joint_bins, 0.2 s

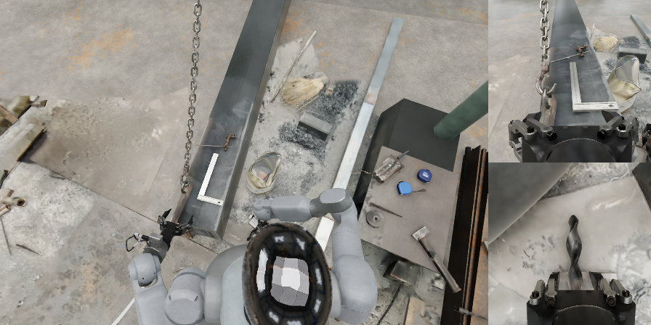R joints -1 78 -89 71 -6 -19 -45, 322 5 29, -6 6 -100, 63 77 0, 48. L joints 109 -80 -76 -136 -13 35 46, 303 337 404, 79 -21 -58, -27 -96 -1, 97. Camera 19 57 1546, 41 2 -91, 1 -100 -2

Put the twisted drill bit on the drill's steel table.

127 129 128 126 128 129 128 127 128 128 128 128 128 128 128 255
